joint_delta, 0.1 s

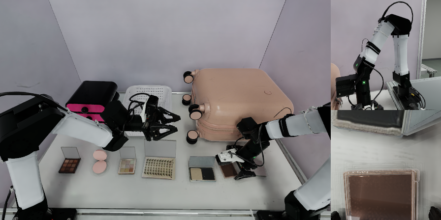R joints 16 93 38 -32 -19 -83, 211 -283 15, -5 33 -94, 99 17 1, 88. L joints -49 109 53 80 53 -19, 196 -26 303, -24 -94 24, -97 24 0, 42. Camera -166 0 682, 75 1 -67, 1 -100 0

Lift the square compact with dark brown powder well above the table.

R500511500500497494501 L500500500500500500499
